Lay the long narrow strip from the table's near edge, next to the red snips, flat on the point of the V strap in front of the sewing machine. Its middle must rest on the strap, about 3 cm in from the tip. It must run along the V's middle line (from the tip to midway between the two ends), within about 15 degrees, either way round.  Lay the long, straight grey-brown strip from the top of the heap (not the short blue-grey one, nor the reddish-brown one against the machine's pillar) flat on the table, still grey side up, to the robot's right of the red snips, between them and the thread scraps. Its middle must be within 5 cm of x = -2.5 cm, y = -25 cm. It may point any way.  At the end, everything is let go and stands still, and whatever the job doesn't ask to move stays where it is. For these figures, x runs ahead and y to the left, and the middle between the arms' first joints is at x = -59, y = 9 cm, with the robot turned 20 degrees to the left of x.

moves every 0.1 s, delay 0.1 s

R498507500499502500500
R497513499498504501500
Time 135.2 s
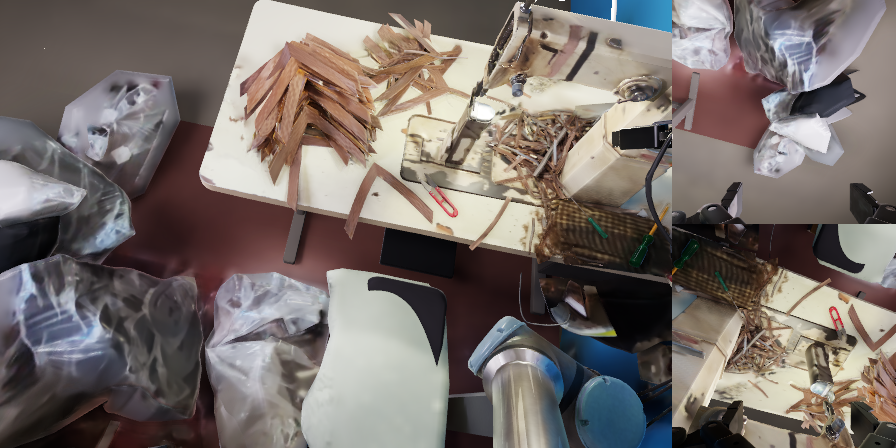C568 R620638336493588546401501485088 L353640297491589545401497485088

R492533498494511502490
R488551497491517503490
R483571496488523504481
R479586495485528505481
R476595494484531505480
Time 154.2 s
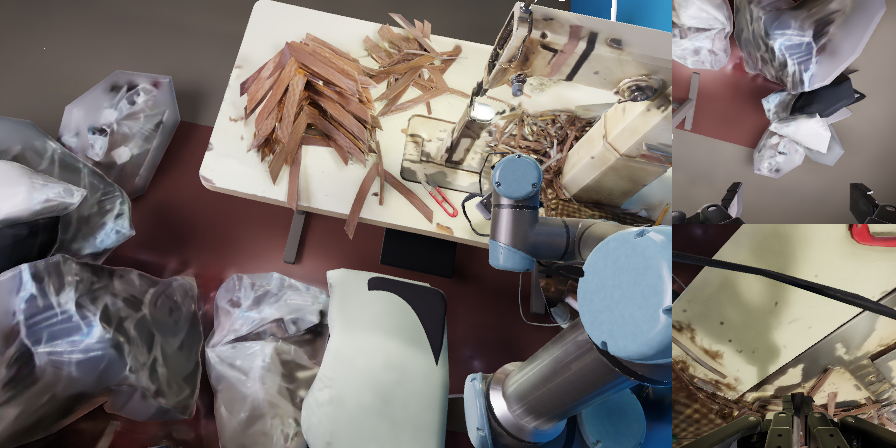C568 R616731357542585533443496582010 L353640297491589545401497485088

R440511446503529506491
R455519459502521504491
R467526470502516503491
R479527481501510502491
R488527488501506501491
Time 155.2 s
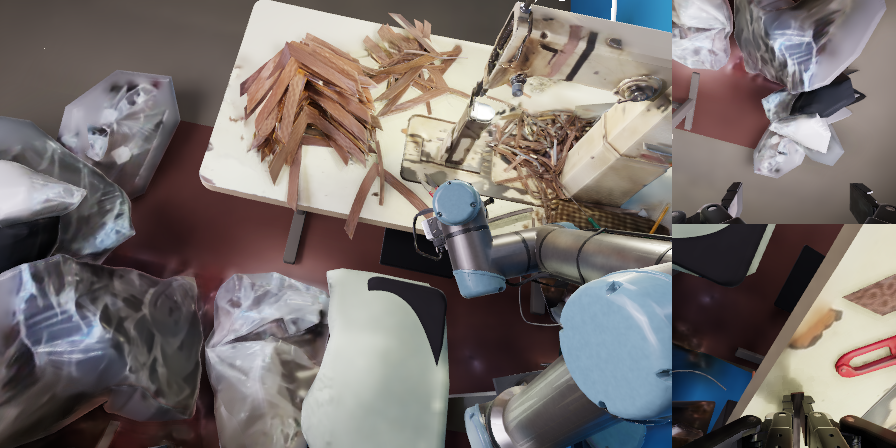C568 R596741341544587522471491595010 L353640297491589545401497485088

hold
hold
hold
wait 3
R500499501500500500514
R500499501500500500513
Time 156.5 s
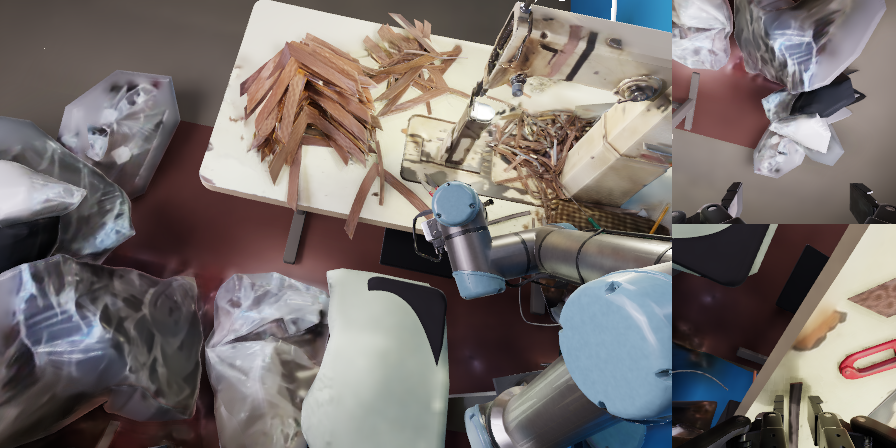C568 R597741340545587521472491595023 L353640297491589545401497485088

R497449495501500500511
R493434488500500500529
R490423482500500500529
R489425479500500500533
R489431478500500500532
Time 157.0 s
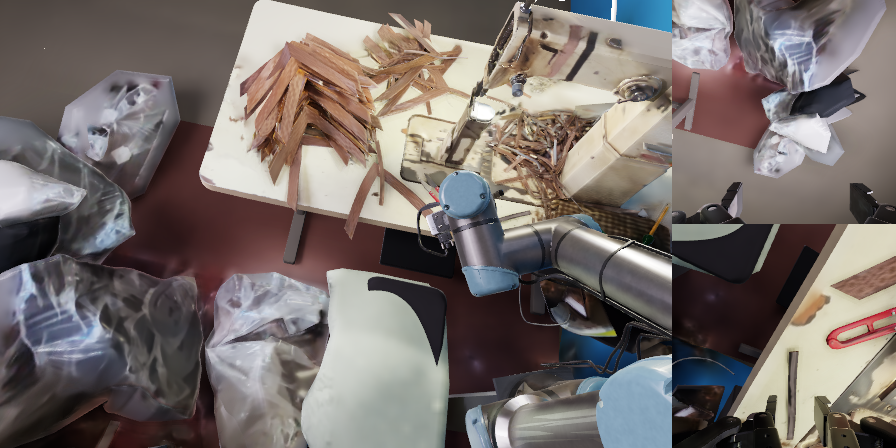C568 R595726338544587522472491595042 L353640297491589545401497485088

R491446482500500500522
R492459485500500500517
R495473491501500500505
R497484495
R498491497
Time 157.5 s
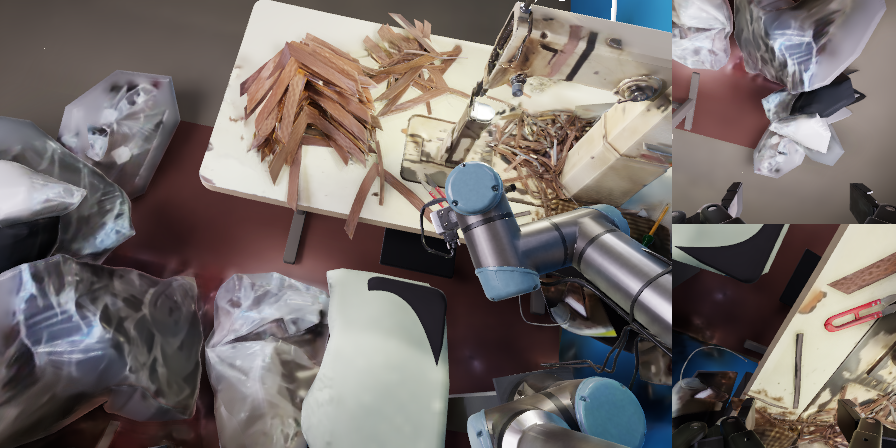C568 R593710333545587521472491595071 L353640297491589545401497485088

R499495499
R499497500
hold
hold
hold
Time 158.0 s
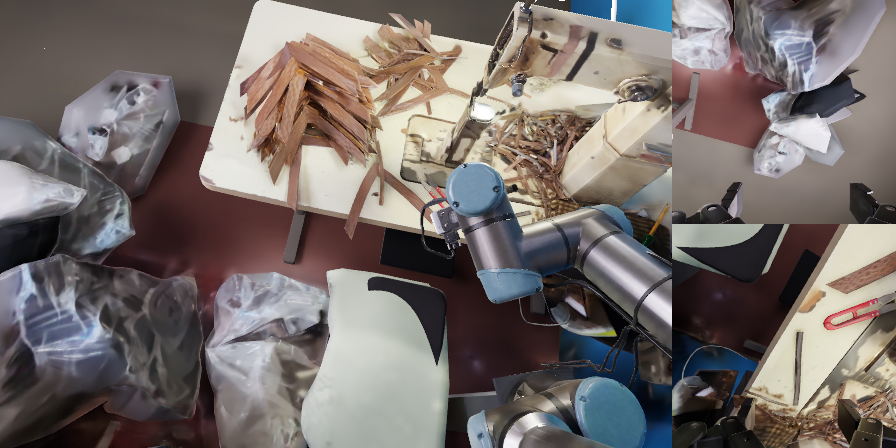C568 R592709332545587522472490595071 L353640297491589545401497485088

hold
hold
hold
hold
hold
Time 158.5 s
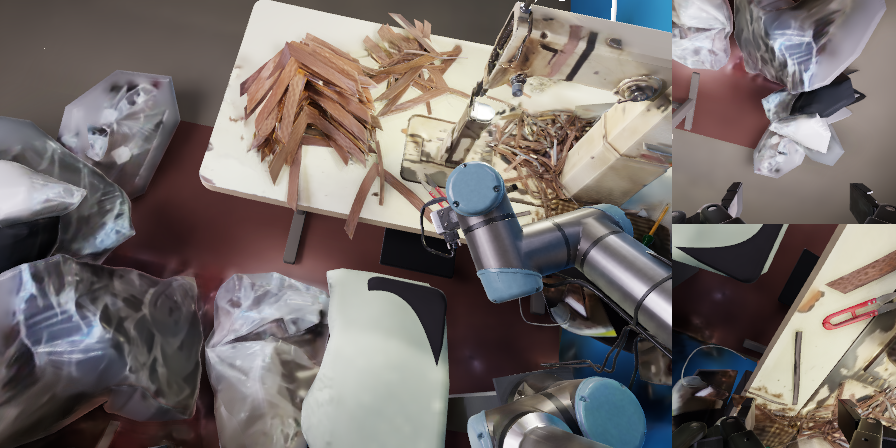C568 R592708332544587522472490595071 L353640297491589545401497485088

hold
hold
hold
hold
hold
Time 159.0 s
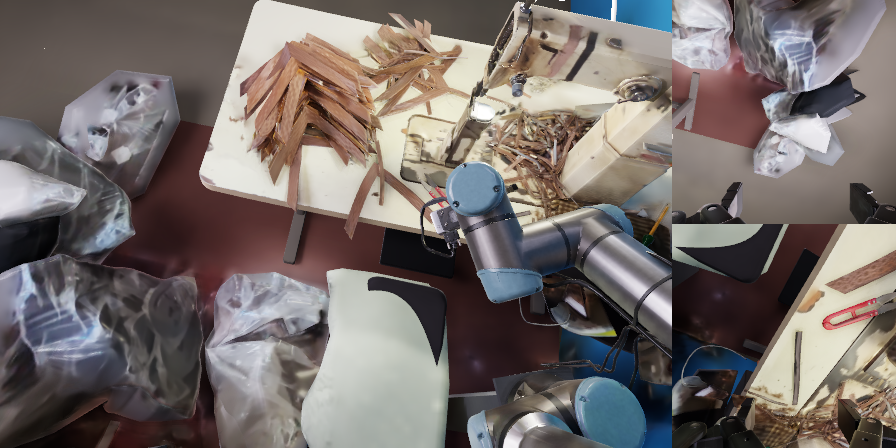C568 R592708332544587522472490595071 L353640297491589545401497485088

hold
hold
hold
hold
hold
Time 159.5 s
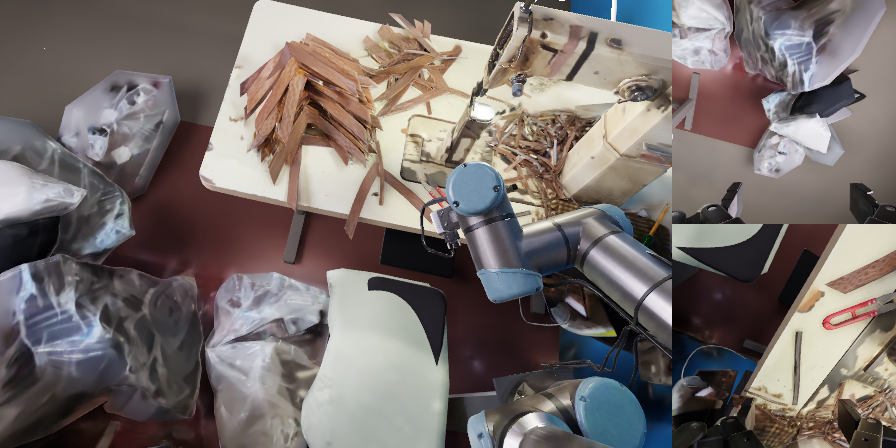C568 R592708332544587522472490595071 L353640297491589545401497485088

done
